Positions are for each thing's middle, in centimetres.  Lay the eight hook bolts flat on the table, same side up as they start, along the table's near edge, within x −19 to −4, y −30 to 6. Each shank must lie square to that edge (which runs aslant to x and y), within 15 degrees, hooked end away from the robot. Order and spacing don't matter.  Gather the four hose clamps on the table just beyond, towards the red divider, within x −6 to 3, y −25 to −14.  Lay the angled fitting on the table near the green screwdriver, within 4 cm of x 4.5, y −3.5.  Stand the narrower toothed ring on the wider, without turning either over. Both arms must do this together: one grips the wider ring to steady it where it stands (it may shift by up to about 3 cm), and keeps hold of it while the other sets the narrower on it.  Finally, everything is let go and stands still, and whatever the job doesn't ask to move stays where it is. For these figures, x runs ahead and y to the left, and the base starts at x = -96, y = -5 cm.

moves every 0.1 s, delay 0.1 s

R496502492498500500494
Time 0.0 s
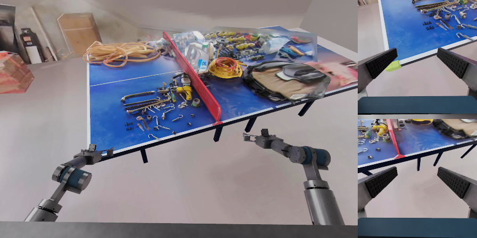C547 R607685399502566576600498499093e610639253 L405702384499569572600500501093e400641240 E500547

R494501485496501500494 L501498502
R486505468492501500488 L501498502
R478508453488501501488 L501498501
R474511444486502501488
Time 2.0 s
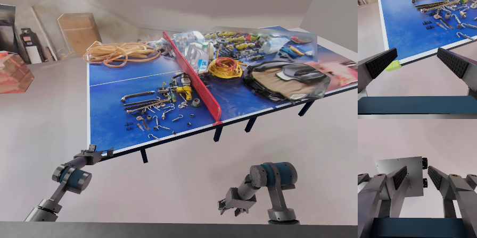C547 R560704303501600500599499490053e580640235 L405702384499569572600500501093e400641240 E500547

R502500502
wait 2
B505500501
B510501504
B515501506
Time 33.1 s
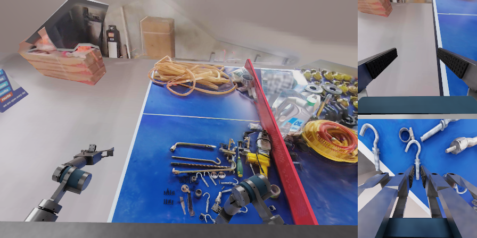C546 R548723296500600500566500575010e593642234 L401701383499569572600500501093e396641240 E500547

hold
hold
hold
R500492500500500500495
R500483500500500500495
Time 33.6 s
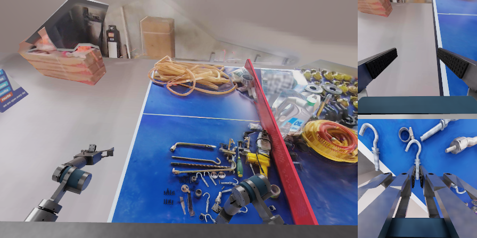C546 R548722296500600500566500575009e593642234 L401701383499569572600500501093e396641240 E500547

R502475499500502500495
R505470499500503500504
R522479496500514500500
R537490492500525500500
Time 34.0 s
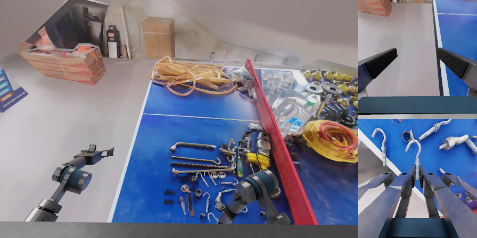C546 R551711296499600501574500568009e594642232 L401701383499569572600500501093e396641240 E500547

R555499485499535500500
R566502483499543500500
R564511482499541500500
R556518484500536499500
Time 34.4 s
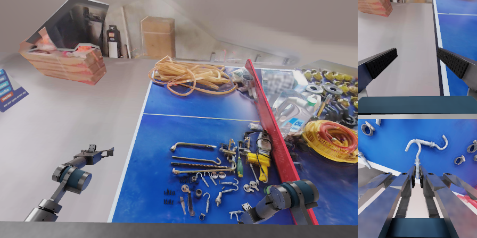C546 R573712290500600499597500523009e598640221 L401701383499569572600500501093e396641240 E500547

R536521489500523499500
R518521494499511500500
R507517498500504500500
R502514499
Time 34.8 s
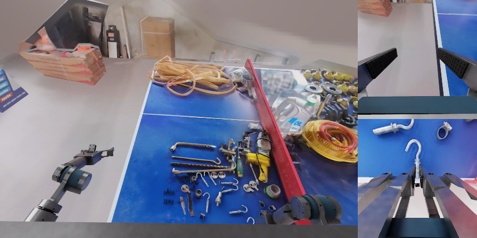C546 R587720286500600500600500493009e600638211 L401701383499569572600500501093e396641240 E500547

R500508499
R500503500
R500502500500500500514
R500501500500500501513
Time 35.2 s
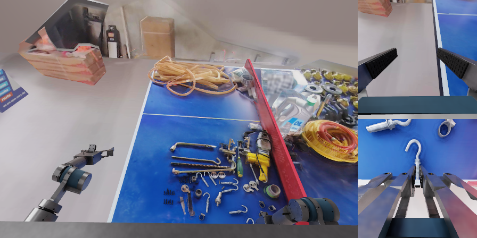C546 R587723286500600500600500493010e600637210 L401701383499569572600500501093e396641240 E500547

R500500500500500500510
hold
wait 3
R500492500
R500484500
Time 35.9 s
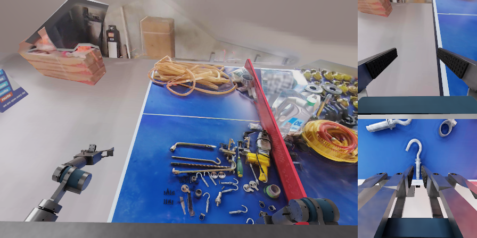C546 R586722286500600500600500493020e600637211 L401701383499569572600500501093e396641240 E500547

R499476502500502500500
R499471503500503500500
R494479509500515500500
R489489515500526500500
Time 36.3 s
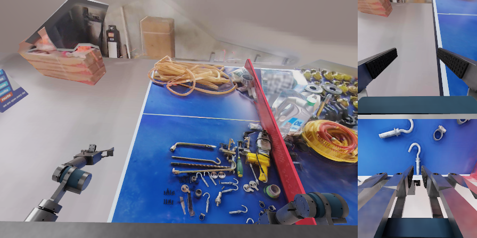C546 R586713287500600499599500487020e597638213 L401701383499569572600500501093e396641240 E500547

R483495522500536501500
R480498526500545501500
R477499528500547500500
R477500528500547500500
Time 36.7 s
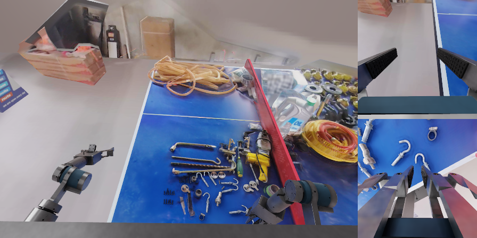C546 R578711297500600499568499427020e579638223 L401701383499569572600500501093e396641240 E500547

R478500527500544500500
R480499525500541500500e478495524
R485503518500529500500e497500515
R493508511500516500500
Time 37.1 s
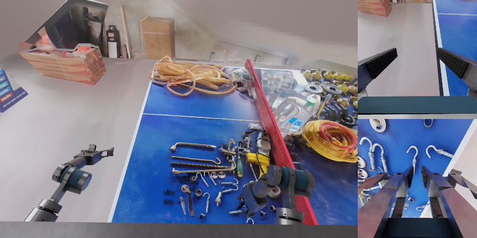C546 R571711308500600499515499401020e566636232 L401701383499569572600500501093e396641240 E500547

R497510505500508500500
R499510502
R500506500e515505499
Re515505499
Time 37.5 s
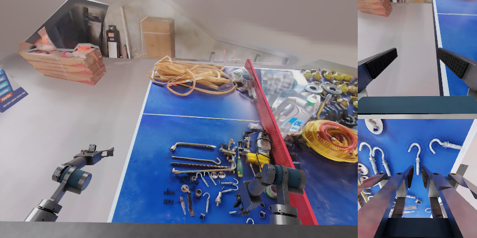C546 R569715309500600499508499400020e567636233 L401701383499569572600500501093e396641240 E500547

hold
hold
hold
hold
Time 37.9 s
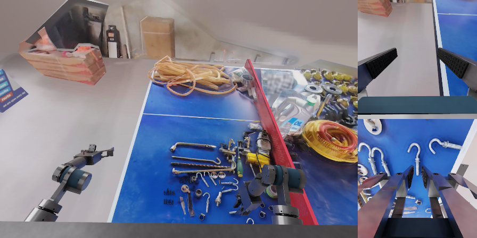C546 R570715309500600499508499400020e570637233 L401701383499569572600500501093e396641240 E500547

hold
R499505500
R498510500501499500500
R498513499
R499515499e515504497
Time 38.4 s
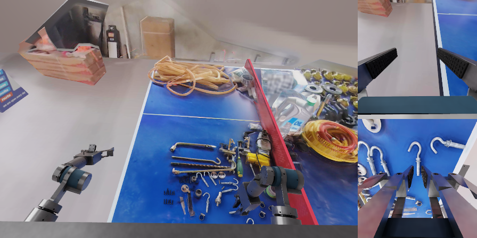C546 R569717309500600500509500400020e570637233 L401701383499569572600500501093e396641240 E500547

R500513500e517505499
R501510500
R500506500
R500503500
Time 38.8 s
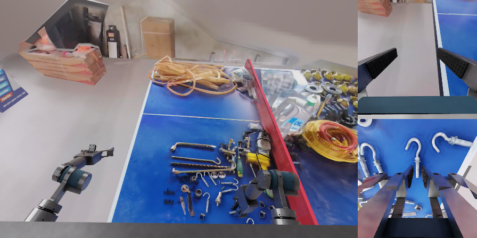C546 R569722309500600500509500400020e574639232 L401701383499569572600500501093e396641240 E500547

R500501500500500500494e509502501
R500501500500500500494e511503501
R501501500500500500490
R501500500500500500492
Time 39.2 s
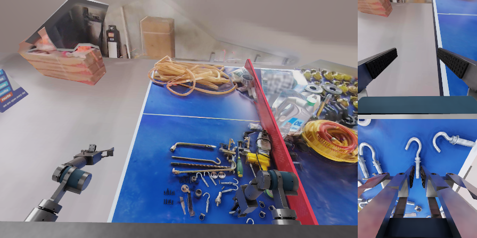C546 R569723309500600500509500400013e576639232 L401701383499569572600500501093e396641240 E500547

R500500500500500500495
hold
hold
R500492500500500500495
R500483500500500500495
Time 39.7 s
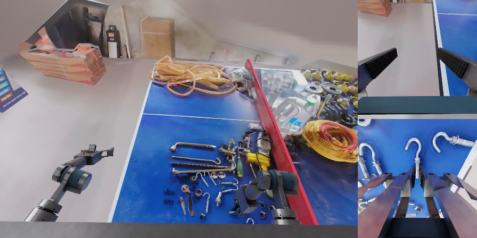C546 R569722308500600500509500400009e577639232 L401701383499569572600500501093e396641240 E500547

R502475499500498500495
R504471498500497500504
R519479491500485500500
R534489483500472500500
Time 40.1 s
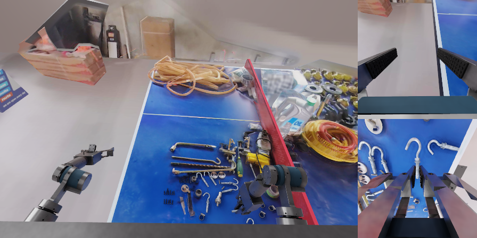C546 R572711307499600500521500402009e583640231 L401701383499569572600500501093e396641240 E500547

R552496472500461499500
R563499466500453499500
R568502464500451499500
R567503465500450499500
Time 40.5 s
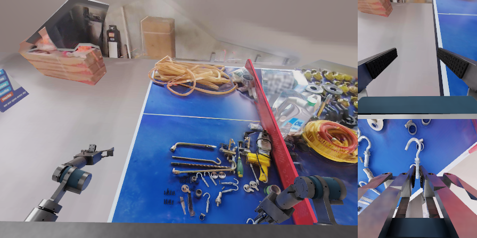C546 R593710296500600500572500430009e603639222 L401701383499569572600500501093e396641240 E500547

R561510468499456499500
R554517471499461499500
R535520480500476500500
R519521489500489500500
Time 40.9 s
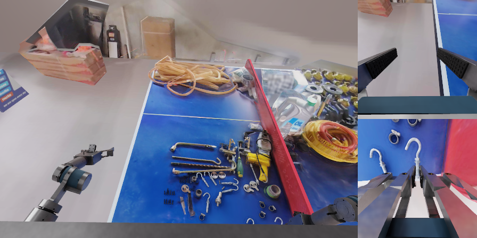C546 R616715283501600500599499486009e630629209 L401701383499569572600500501093e396641240 E500547

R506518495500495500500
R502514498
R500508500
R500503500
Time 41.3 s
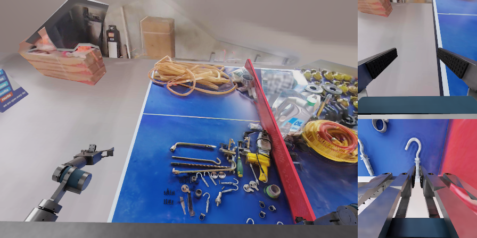C546 R619722281500600500600500493009e633626206 L401701383499569572600500501093e396641240 E500547

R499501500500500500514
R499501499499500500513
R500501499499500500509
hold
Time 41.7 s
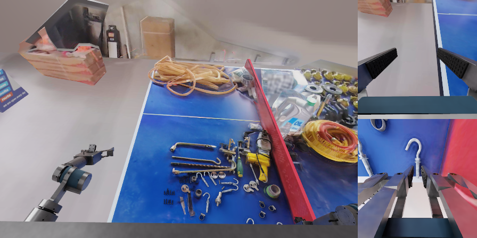C546 R619722282500600500600500493019e633626206 L401701383499569572600500501093e396641240 E500547

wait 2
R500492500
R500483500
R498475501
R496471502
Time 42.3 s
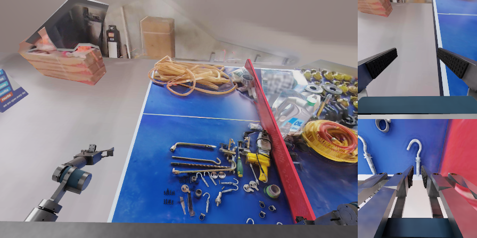C546 R618718281500600499600500493019e633626207 L401701383499569572600500501093e396641240 E500547

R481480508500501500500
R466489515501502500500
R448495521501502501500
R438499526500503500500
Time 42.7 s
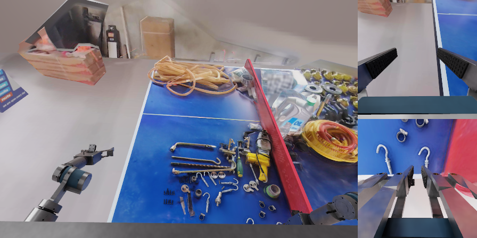C546 R606710287500600499599500490019e627631215 L401701383499569572600500501093e396641240 E500547

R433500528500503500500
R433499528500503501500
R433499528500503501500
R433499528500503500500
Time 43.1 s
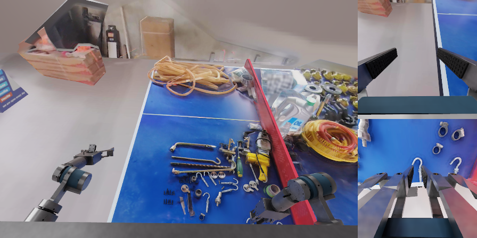C546 R578711298500600499599500485019e608640231 L401701383499569572600500501093e396641240 E500547

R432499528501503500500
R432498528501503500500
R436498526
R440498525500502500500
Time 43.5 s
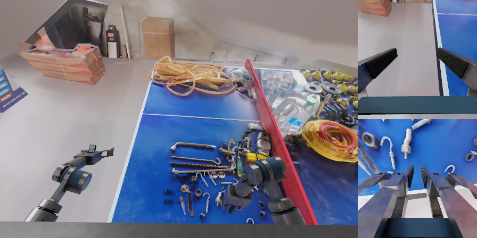C546 R554711308501600499598499480019e590641244 L401701383499569572600500501093e396641240 E500547

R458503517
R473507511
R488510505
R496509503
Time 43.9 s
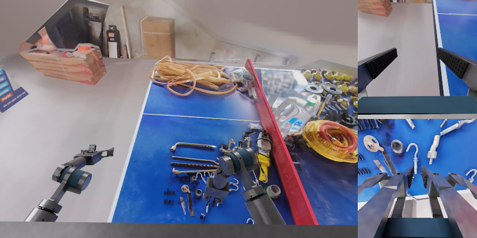C546 R538713315500600499598500479019e579639252 L401701383499569572600500501093e396641240 E500547

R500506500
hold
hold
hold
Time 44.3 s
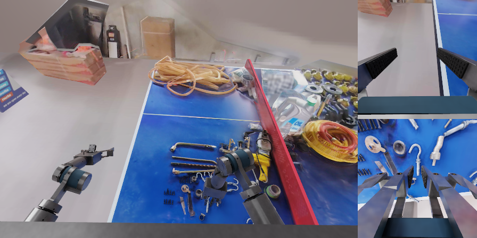C546 R538714315500600500598500479019e578639252 L401701383499569572600500501093e396641240 E500547

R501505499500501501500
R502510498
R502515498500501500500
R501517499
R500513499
